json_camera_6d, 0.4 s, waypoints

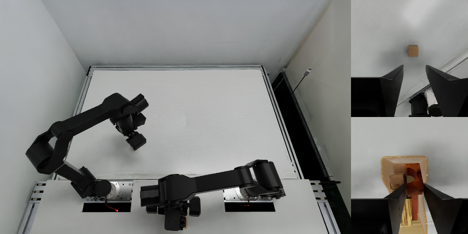R -8 359 662, -2 72 70, -100 -5 3, 26. L -206 94 782, -7 56 82, 67 64 -38, 39. Camera 828, 0 -51 -86
{"right": {"position": [-0.008, 0.359, 0.662], "rotation": [-0.056, 0.695, -0.717, -0.998, -0.054, 0.026], "gripper": 0.026}, "left": {"position": [-0.206, 0.094, 0.782], "rotation": [0.738, -0.525, 0.425, 0.671, 0.638, -0.378], "gripper": 0.039}}

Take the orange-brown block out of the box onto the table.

{"right": {"position": [-0.002, 0.312, 0.606], "rotation": [-0.067, 0.696, -0.715, -0.998, -0.058, 0.038], "gripper": 0.000}, "left": {"position": [-0.205, 0.094, 0.783], "rotation": [0.738, -0.525, 0.424, 0.671, 0.639, -0.376], "gripper": 0.039}}
